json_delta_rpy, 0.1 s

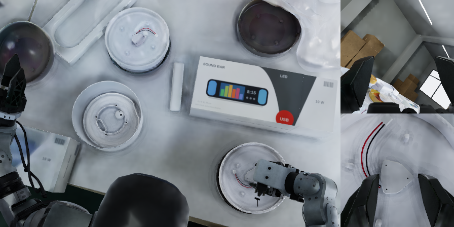R 208 -198 78, 3 57 -82, 100 -5 1, 42. L 251 351 281, 84 -15 53, -49 -62 61, 69. Camera 105 -11 978, 20 6 -98, 30 -96 0

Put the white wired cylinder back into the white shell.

{"right": {"position": {"x": -0.7, "y": 0.7, "z": 0.1}, "rotation": {"roll": 0.0, "pitch": 0.1, "yaw": 0.3}, "grip": 0.29}, "left": {"grip": 0.86}}
